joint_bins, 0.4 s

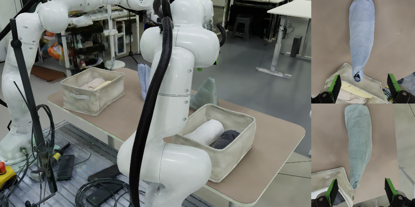R joints 27 19 -2 -79 -11 99 -46, 616 -165 237, 8 -15 -99, 96 -26 12, 87. L joints -25 21 5 -75 -6 88 13, 578 153 231, -16 -2 -99, -55 -83 10, 87. Camera -498 -811 732, 67 57 -47, 65 -76 0

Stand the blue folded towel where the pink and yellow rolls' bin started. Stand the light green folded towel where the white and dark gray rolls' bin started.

130 68 128 57 121 172 140 254 126 64 127 53 132 173 129 254
